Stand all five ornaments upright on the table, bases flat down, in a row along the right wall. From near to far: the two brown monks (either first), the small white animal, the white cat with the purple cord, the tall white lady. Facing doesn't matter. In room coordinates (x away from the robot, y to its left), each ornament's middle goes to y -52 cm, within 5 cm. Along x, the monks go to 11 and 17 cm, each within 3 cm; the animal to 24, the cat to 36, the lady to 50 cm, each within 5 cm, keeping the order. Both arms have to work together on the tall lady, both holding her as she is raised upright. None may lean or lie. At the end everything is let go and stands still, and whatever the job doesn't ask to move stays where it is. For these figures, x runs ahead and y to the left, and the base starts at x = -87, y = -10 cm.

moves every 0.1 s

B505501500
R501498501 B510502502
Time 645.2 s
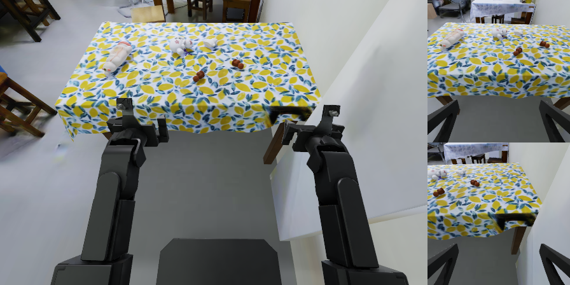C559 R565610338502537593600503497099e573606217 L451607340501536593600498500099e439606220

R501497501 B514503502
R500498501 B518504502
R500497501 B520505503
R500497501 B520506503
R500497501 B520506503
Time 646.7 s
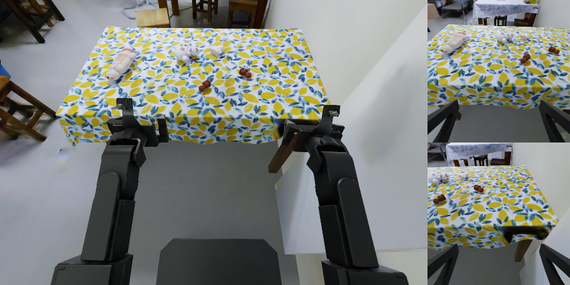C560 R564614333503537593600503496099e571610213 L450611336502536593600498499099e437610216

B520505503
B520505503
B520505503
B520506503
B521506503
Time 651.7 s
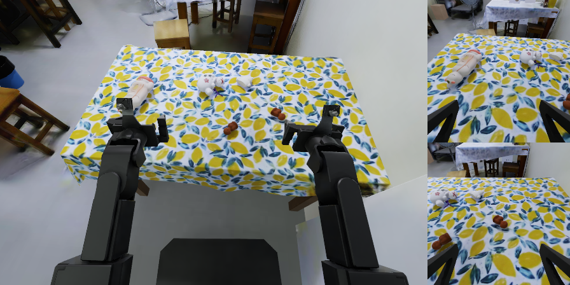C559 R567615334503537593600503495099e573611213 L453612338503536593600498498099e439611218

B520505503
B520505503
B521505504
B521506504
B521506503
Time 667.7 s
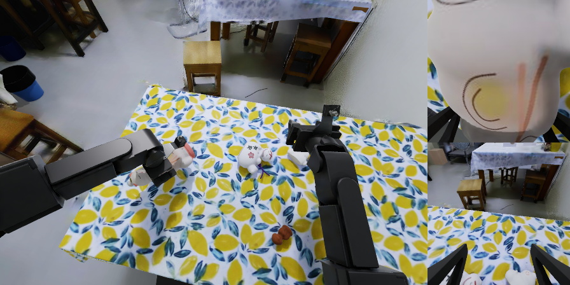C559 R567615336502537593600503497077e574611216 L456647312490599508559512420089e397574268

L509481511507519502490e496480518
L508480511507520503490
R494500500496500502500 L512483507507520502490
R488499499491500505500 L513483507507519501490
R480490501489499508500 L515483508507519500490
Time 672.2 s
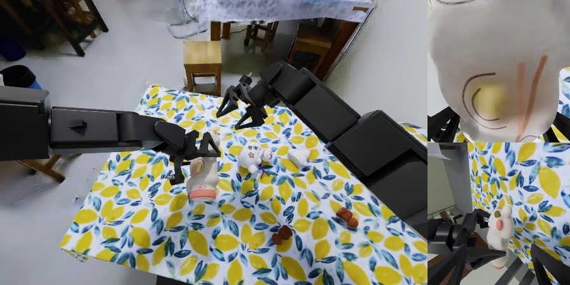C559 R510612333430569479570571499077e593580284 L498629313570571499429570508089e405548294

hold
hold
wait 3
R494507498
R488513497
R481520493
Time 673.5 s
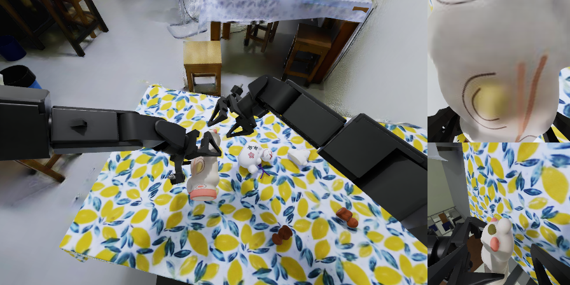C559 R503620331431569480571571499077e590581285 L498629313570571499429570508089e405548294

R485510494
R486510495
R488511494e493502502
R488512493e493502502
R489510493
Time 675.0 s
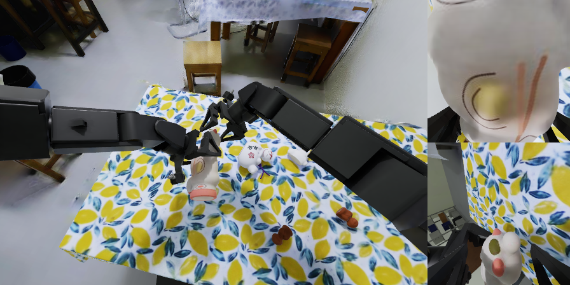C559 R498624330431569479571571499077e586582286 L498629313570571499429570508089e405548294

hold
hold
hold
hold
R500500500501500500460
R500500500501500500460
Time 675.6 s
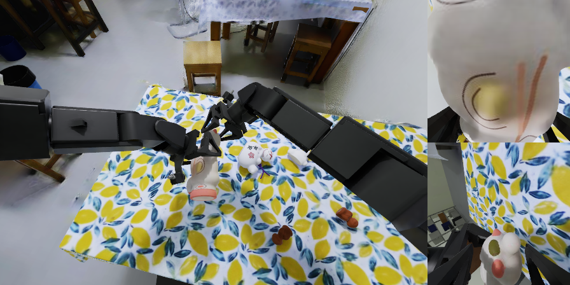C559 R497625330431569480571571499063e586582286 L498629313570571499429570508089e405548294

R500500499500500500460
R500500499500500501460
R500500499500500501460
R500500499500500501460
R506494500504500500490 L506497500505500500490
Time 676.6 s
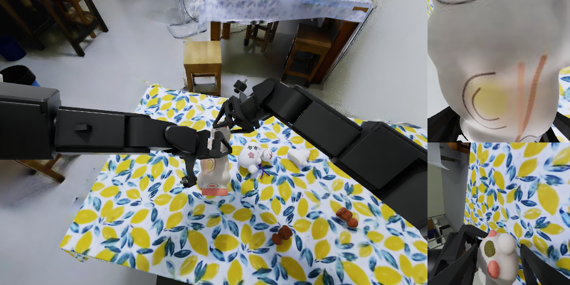C559 R505616331431572498571568516051e597580281 L506624316570569518429566525089e409548297

R521475499518500500490 L521483501517501500490
R524469494521499500490 L529479500520502499490
R526471493521499500490 L531480499520502499490
R525473493521499500490 L529483498520502499490
R525475491520499500490 L530484497519502499490
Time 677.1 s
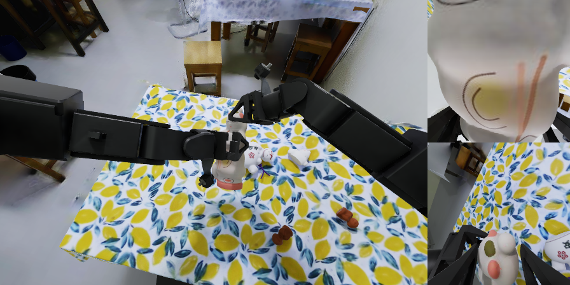C559 R516603331431568523571559539051e611577273 L517616319569559541428552546089e417550301

R525477491520499499490e527496473 L529486496519502499490
R525479490520499499490e526496471 L530488496519502499490
R524484489519500500490 L529491494518502500490
R526486488520500499490 L530493493519503499490
R526488489520500499490 L530494494519503499490
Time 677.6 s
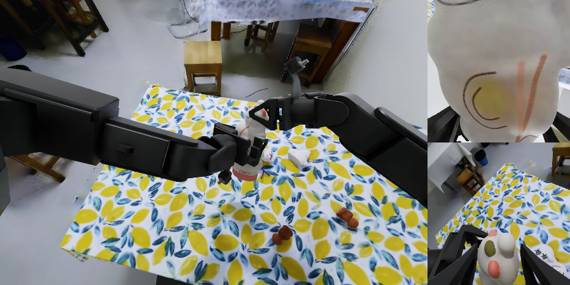C559 R527595328431557545571542556051e622574261 L527610321570543558428534561089e428554305

R527491489519500499490 L530496495519502499490
R527494489519500498490 L531498494519502499490
R526496489518500498490 L530500494518502499490
R518499493511500498490 L521501493510502499490
R515500494509500498490 L519502493509502499490
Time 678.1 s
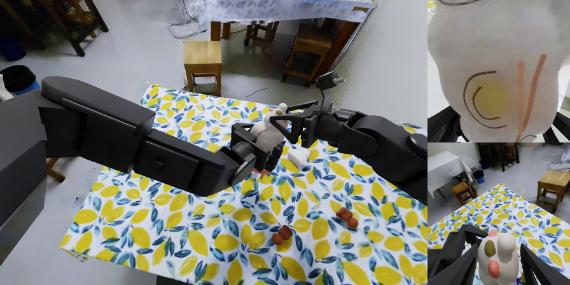C559 R539592324432540561572522566051e633568247 L539609322570522568429513569089e444560306

R515498496512500499490 L517500496512501499490
R518502494510500499490 L521503494511502499490e521516495
R513502496508500498490 L516502494508502499490e514515495
R510501498506500498490e504498490 L512503495506501499490
R509500499507500499490 L512501495506501499490
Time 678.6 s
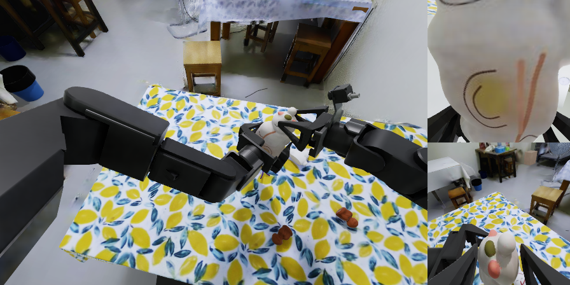C559 R544592321432531566572511569051e636565241 L544609322571512570429502571089e450564305

R509502498506500500490 L513501495507501499490
R510501499506501499490 L512501495507501499490
R510501498506501499490 L513501495507501499490
R508501498505500499490 L512501495505502500490
R505501500 L509501495503501500490e505509496
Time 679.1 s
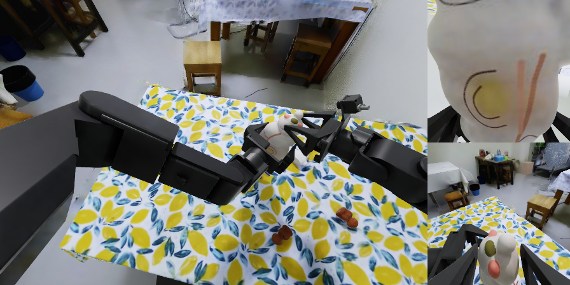C559 R547593320432525569572505569051e637564238 L547610322571506570430496571089e454566304

R503500501 L506499495e501508496
R502499501 L504499494
R502499502 L503499494
R502498502 L503499494
R502498502 L503499494
R502498502 L503498495
R502498502 L503498495
R501498502 L504498495
R501499502 L503498496
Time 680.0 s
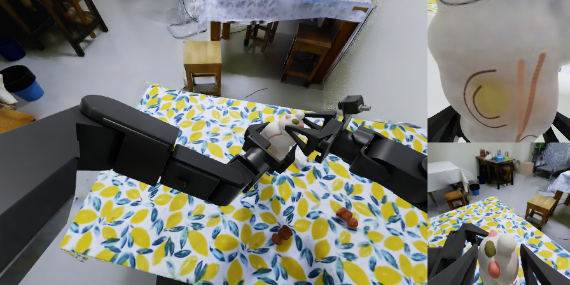C559 R547593320432525569572504569051e637563238 L547610323571505571430494571089e454567303

R501498502 L503498496500501498514
R501499502 L503498496500501498512
R501498502 L503498496500501499512
R501496502 L498507498
R500494503 L495508501
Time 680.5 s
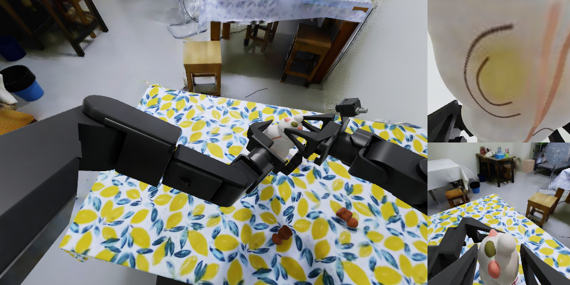C559 R547595319432527568572505570051e637564238 L550607321572502569431496572099e455567303

R500495502 L495506502
R500495502 L495505503
R500495502 L490504496
R500496502 L486502489
R502496502501501500490 L477503478
R503496502501502500490 L471504473
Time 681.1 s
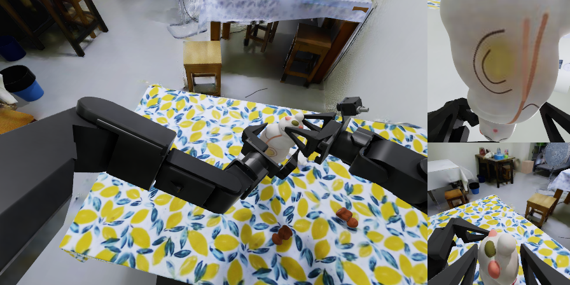C559 R548594320433526569572504569051e637563237 L544607317571502570430495571099e451568303

R517496502500509500490 L467503474
R529497501500515501490 L466500478e465507490
R536498498500517500490 L463498484e461504490
R535502496498517500490 L459502488
R533499497498517501490 L460498493
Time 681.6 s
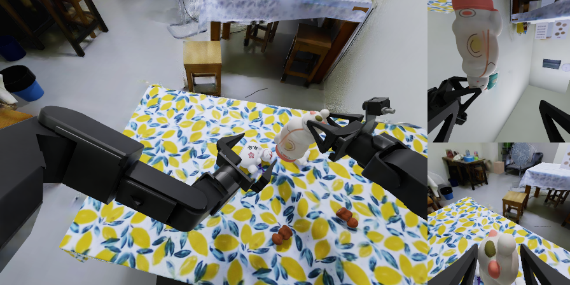C559 R564593323456526586590504544051e639561231 L528606310571503570430496571099e435569299

R533496498500516501490 L461495494
R533496498500516500490 L460495497
R534499498499516500490e500502484 L460493500e456487488
R533499499499515500490e499504485 L459493502e456486485
R533499500499516501490 L458496502
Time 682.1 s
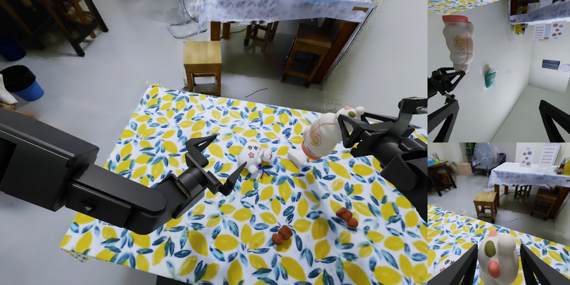C559 R584592324486526595599502514051e640560224 L510605308572504569431496572099e416564294

R532501501499516501490 L460495502
R530502500500516502490 L461492503
R531503499500515502490 L459495503
R533504500499515502490 L459497502e461482476
R537505501499516501490 L459497503e462483473
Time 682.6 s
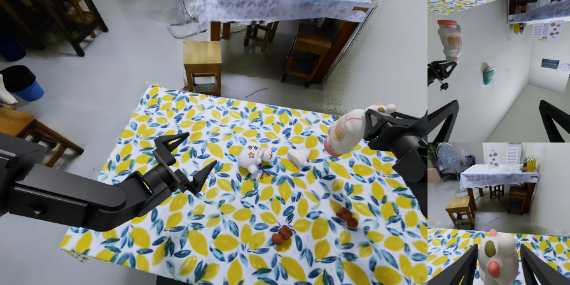C559 R601590325512525596599503486051e639563221 L492603308573504568432496573099e399555286

R538507502499516500490 L456500504
R539509502498515500490 L458500504
R539509503498515501490e493513496 L459501504
R541506504500515500490e493514497 L456502507502498502500
R541505504501515500490 L455503507502498503500e473482470
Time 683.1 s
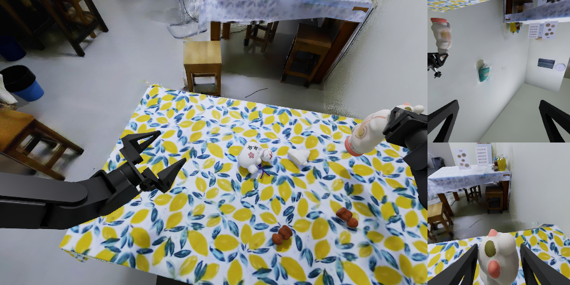C559 R619592326536526590593503462051e636567220 L475601308574503568432498574099e386546275

R542506504499515500490 L455505506501499503500e475484469
R542506505499514500490 L452505508501497502500
R541506505500513500490 L453507507502497503500
R542508503500513500490 L455506506502497503500
R542509502499513500490 L455506506501498503500
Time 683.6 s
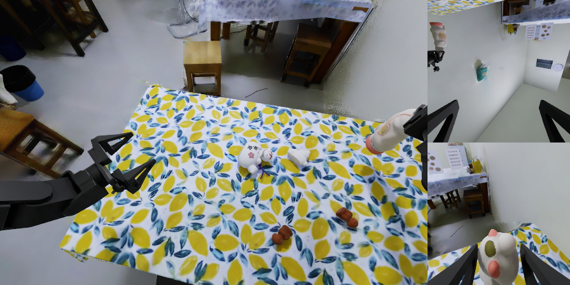C559 R636593328552525581584504445051e635569222 L458603308573503568432499573099e378539265

R542510502499512500490 L454504507501498503500e487487477
R542510503499511500490e495508504 L453504508502498503500e488489478
R543510502499510500490 L451505507502497503500
R543511501499510499490 L453509504501498503500
R543512501499509500490 L467506503501498503500
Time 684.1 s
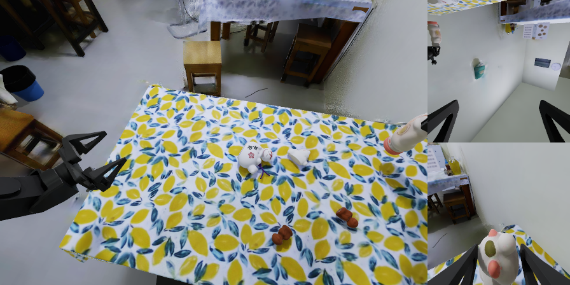C559 R655597330566526571573503432051e633572225 L438605310573503568432498573099e373534257

R543511501499509500490 L479505504501498504500
R544512500499509500490 L492501501
R542513501499508500490 L494501501
R542515500499509500490 L494501500
R543516499499509500490 L494501500
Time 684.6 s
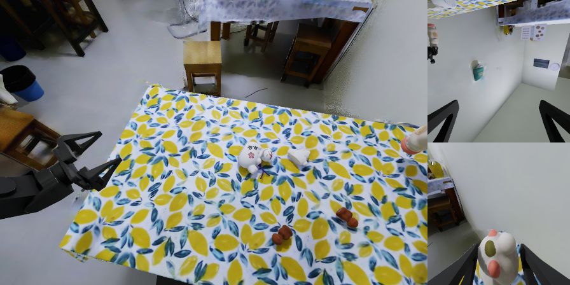C559 R672600331573525564565503424051e633572229 L436605311572504569431498572099e373533257

R542517499499509501490 L494501500
R542518497498509501490 L494501501
R540521498498508500490 L496501500
R536523497498507500490e493507518
R525521495498506501490e494506513
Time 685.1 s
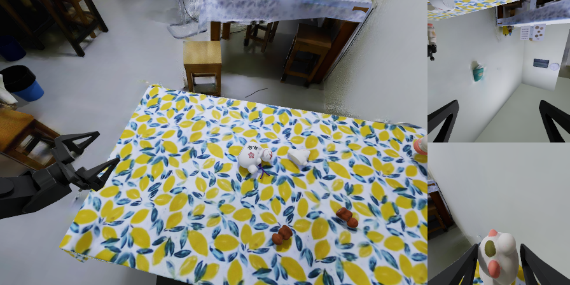C559 R689606333579524557558503418051e631573237 L435606311572504569431496572099e373533256

R516523494498505501490
R511522497
R509521498
R508518497498502501490
R506515497
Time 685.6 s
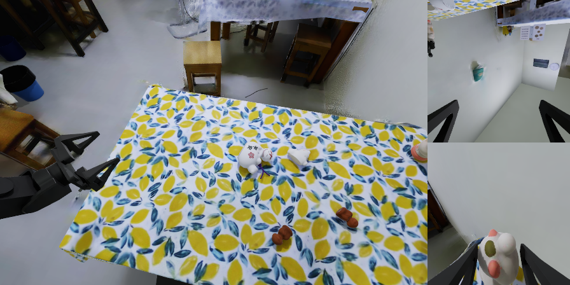C559 R694615332581526553554504416051e629576241 L435606311572504569431496572099e373533256

R502513499
R500512499
R500513499
R501513498
R500514499
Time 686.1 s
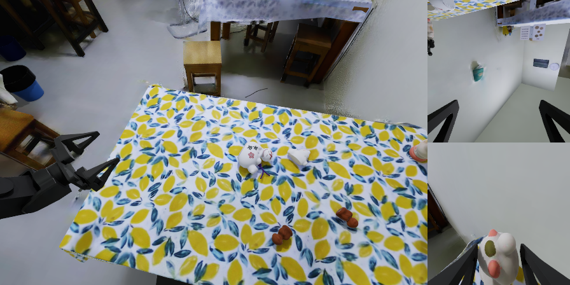C559 R695617332581525553553504416051e628576242 L435606311572504569431496572099e373533256

R500512498
R499510498
R498510498
R498509498
R498509498
R498509498
R498509498
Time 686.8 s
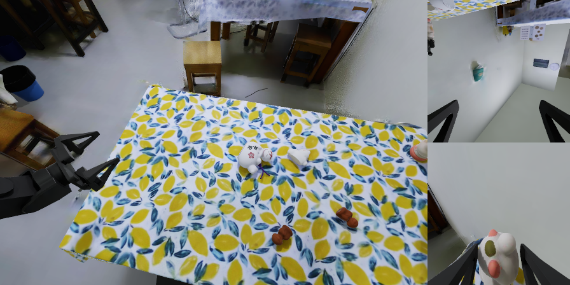C559 R695617333581524553554504416051e628576243 L435606311572504569431496572099e373533256

R499509498
R499508497
R499508497
R499507497
R499506498
R499505498499500500527
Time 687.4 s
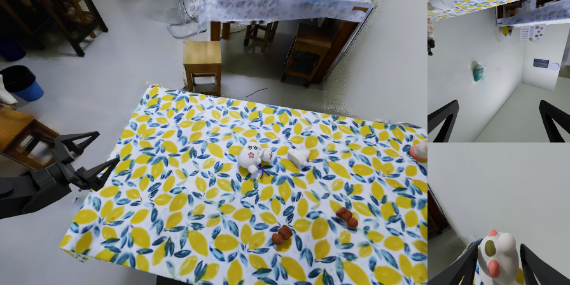C559 R695617333581524553554504416051e628576243 L435606311572504569431496572099e373533256

R499506498499500500527
R499506498499500501525
R500500499500500500505
R501496500
R501496500
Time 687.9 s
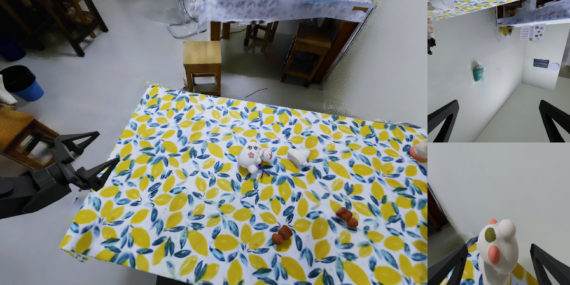C559 R695619332581526553554503416076e627577243 L435606311572504569431496572099e373533256

R501496501
R496491497
R490486493
R480477492
R478467492503498499500
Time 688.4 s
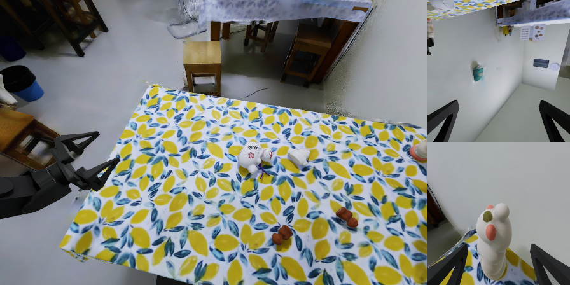C559 R690620328582529550552501415076e627578238 L435606311572504569431496572099e373533256

R474462497502497501500
R471464500500498504500
R465469508497497508500
R462476512495495511500
R461479515493495512500
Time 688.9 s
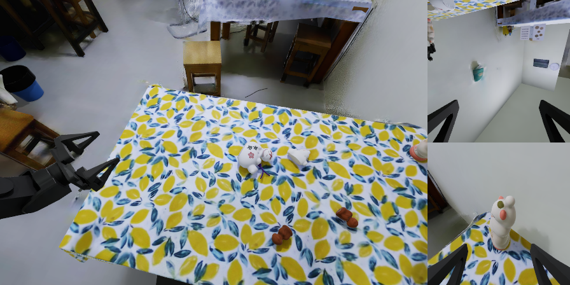C559 R674612324575547546551502414076e632574232 L435606311572504569431496572099e373533256

R461482515492496513500
R462481520493495513500
R464483519493496514500e507483522
R466487516492497514500e505484524
R467487517492497513500
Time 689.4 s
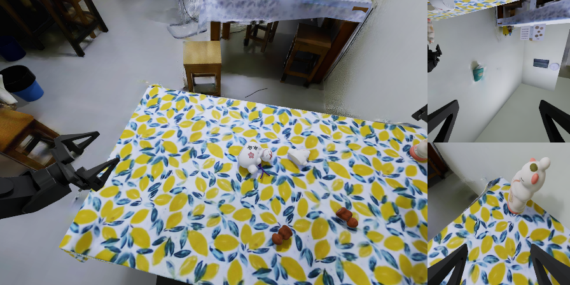C559 R655610330555575537554502416076e634566242 L435606311572504569431496572099e373533256

R468489516491497513500
R470490515491498514500
R470496512490498514500
R472500510490499513500
R473506507490500513500
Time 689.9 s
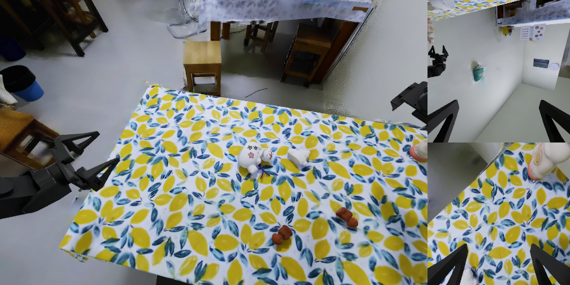C559 R638609335532591525557502418076e634560254 L435606311572504569431496572099e373533256

R472509507490500513500
R467513507490499514500
R465515507490499513500
R468516505491500512500
R469517505491500512500
